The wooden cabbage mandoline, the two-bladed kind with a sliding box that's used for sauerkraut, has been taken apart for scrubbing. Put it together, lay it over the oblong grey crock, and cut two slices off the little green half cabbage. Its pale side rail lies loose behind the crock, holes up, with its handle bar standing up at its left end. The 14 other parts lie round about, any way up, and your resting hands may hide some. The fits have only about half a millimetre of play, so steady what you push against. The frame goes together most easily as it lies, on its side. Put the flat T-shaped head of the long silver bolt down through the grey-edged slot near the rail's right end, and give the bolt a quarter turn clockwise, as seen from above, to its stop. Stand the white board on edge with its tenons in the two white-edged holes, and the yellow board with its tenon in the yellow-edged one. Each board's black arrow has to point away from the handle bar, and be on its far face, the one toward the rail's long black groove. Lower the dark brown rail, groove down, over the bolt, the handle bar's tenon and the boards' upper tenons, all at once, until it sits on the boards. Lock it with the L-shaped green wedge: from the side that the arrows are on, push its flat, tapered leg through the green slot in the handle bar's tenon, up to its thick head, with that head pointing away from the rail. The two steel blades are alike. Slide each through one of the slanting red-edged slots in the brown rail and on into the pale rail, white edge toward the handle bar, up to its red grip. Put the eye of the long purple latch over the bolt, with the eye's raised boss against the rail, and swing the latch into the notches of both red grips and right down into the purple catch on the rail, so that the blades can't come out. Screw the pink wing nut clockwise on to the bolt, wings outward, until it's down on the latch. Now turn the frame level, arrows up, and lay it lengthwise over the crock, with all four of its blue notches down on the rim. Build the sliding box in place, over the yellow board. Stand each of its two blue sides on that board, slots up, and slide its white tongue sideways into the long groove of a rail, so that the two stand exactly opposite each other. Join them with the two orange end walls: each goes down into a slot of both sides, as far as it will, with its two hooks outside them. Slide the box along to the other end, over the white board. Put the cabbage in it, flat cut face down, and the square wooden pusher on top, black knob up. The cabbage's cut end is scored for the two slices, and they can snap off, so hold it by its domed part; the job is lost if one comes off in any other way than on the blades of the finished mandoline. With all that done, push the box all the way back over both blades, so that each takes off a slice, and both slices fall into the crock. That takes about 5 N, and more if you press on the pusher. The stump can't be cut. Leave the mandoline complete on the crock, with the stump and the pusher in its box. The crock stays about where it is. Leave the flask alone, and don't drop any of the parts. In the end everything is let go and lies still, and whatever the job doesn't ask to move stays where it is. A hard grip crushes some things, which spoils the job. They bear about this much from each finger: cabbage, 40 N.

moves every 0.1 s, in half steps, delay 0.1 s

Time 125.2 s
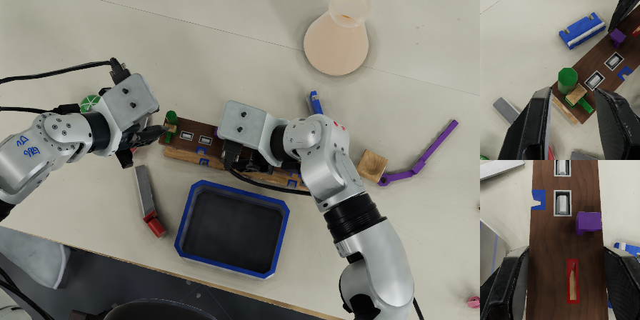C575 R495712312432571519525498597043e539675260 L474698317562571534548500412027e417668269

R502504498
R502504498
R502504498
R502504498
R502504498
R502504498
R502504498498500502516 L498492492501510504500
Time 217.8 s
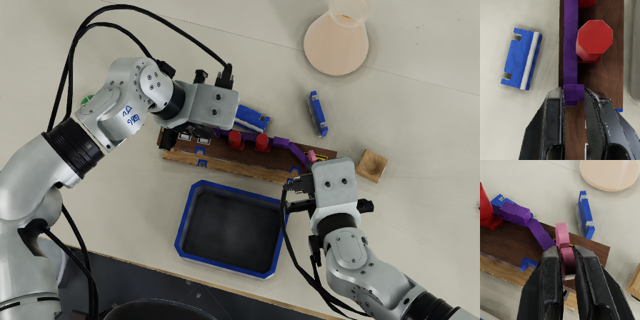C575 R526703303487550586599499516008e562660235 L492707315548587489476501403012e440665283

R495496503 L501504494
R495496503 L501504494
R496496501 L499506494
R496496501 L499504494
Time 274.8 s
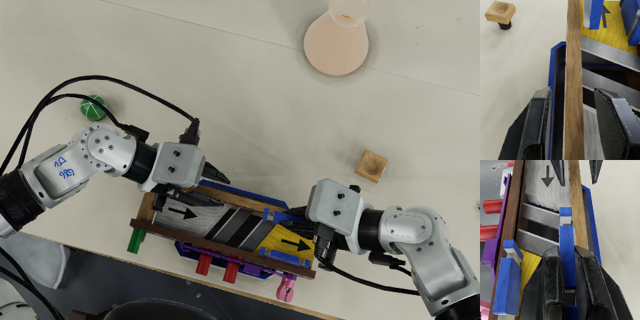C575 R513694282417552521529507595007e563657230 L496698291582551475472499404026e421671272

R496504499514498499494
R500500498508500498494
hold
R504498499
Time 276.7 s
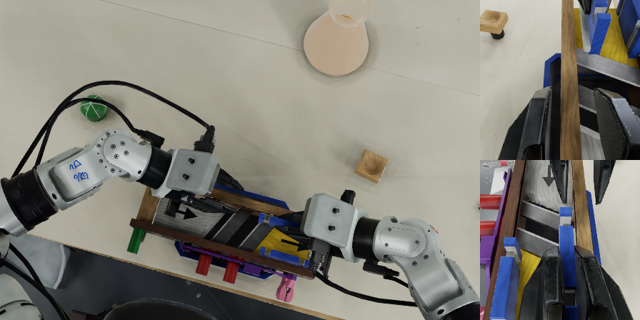C575 R512695281417550525528499596007e563657228 L500700289582550473469500405026e423673274

L508514500
L508514500
L508514500
L508512500
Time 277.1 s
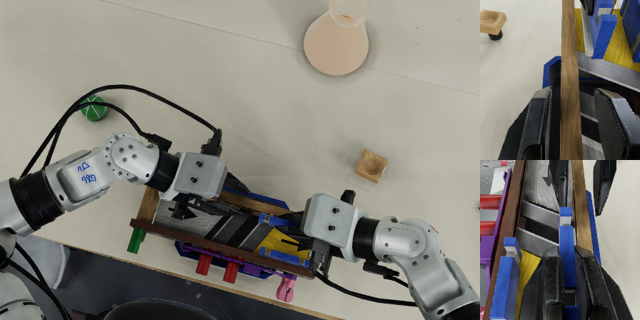C575 R512695281417550525528499596007e563657228 L502701288582550473469500405026e425674274

L503510503500498502473
L499506504500498502473
L498506502500500502488
L498506500500500502489
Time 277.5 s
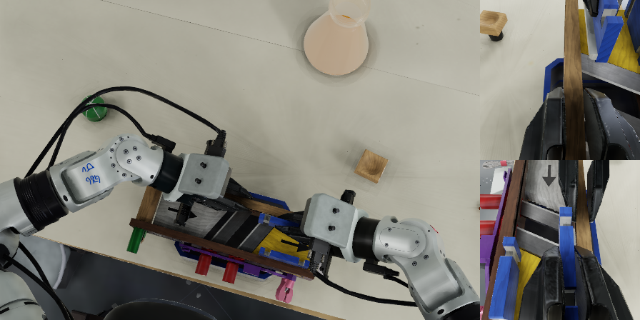C575 R512695281417550525528499596007e563657228 L503702288583550474469500405012e425675275

L498506502500500502489
L498506500
L498506500
L498506500
L498506500
L498504500
L498504500
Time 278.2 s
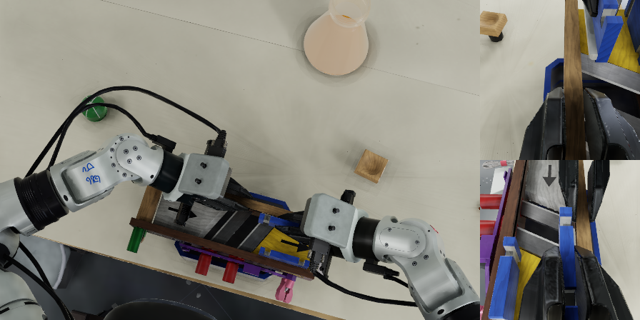C575 R512695281417550525528499596007e563657228 L503702288583550474469501405012e425675275

L498504500
L498504500
L498504500
L498504500
L498504500
hold
R500506500500502500494
R500510498498504498494
R500514498
R500516498
R502520498
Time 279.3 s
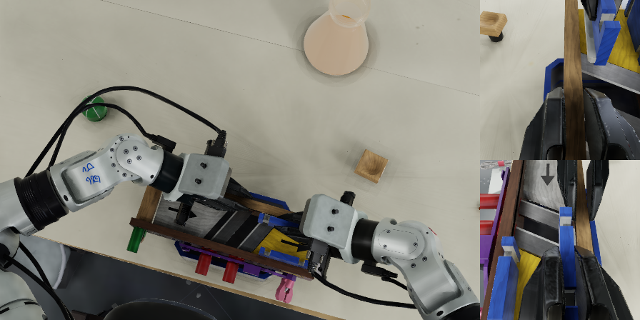C575 R512696281418550526530499595007e563658228 L503702288583550474469501405012e425675275

R500520498
R498516498
R496514499
R496510501
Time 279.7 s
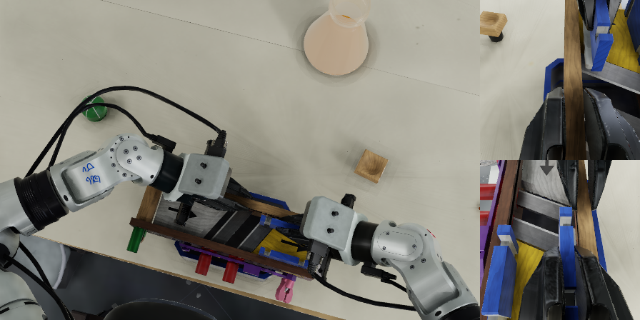C575 R512699281418551526531500595007e563659228 L503702288583550474469501405012e425675275

R498510500
R498508500
R498506500
R498504502
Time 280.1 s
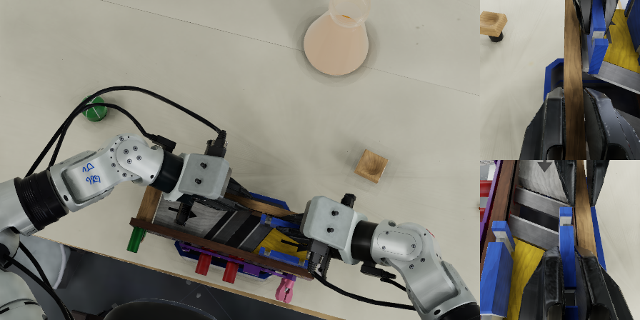C575 R513700281418551527531499595007e563659229 L503702288583550474469501405012e425675275

R499502504
R499500504 L498504498
R501500504
R501500506
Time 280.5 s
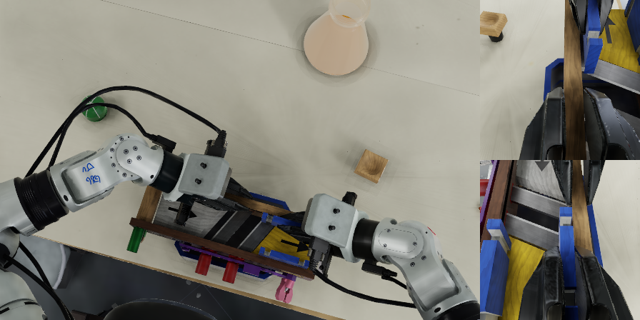C575 R513700282418551527531500595007e563660229 L503702288583550474469501405012e425675275

R501498506
R503498505 L498504500
R505500505 L498504500
R507500505
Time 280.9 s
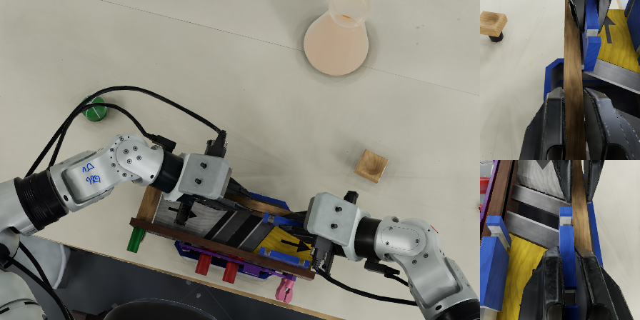C575 R514700282418551525530501595007e563660229 L503702288583550474469501405012e425675275

R507500505
R507498505
R507498503
R506500501
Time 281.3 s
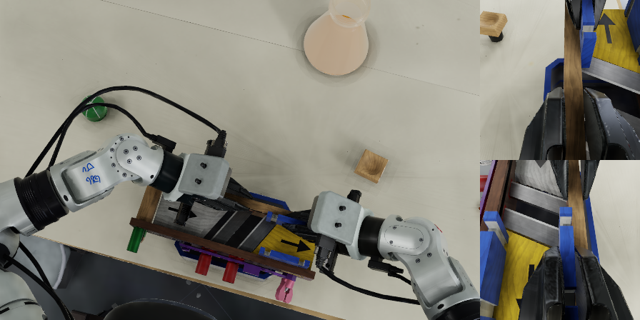C575 R515700282418551525530501595007e563660229 L503702288583550474469501405012e425675275

R505498503
R502498502
R502500502
hold
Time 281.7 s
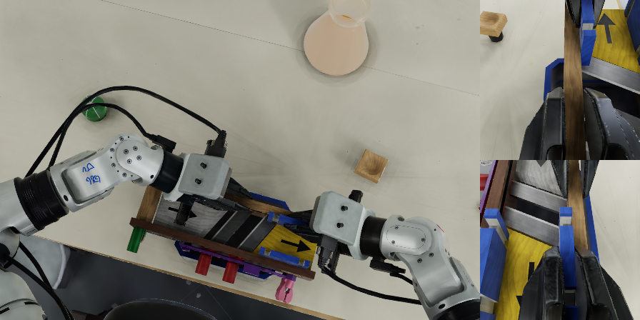C575 R515700282418551525529501596007e563660229 L503702288583550474469501405012e425675275

R503500503
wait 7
R500498500 L500504498
R500500500 L500504498
R498500500500500500515 L500504498498500502515
R500500500500500500515 L498504500498500502515
R503490495500500500511 L490496502498500500511
R508482488 L486478503
R514468487 L473470508
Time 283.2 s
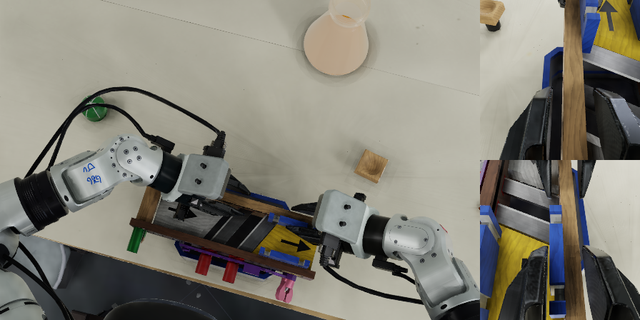C575 R517699283419552527531499595021e563659229 L502704289581553474470499405025e425674274

R518458488 L465464510
R510470490 L459450509500500502500
R501486494 L457440509500496510500
R495496495 L421450523502490530500
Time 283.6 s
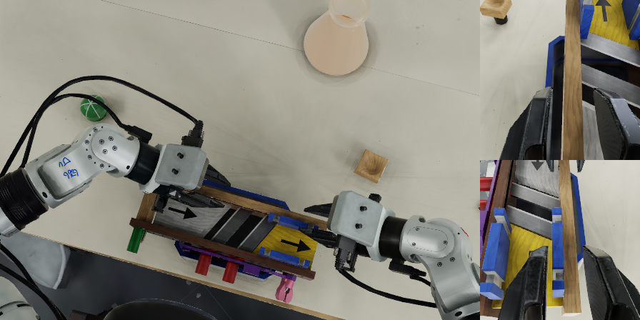C575 R520694282419552527531498595021e563655226 L495699291580555475471499404025e421670272

R497498497 L388468532501486545500
R497498497 L367490539501482553540
R497498497 L361506540502482557540
R497498497 L358520543502480559540
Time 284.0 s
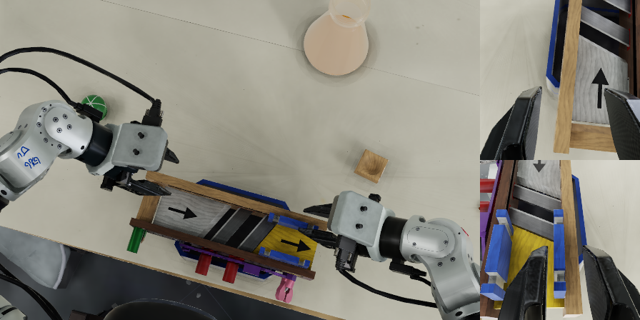C575 R520694282419552527530499595021e563655226 L475694296564575481479494402050e416660269

L356524543504480558524
L354530544504480558511
L354532544504480558500
L354534544504482558500
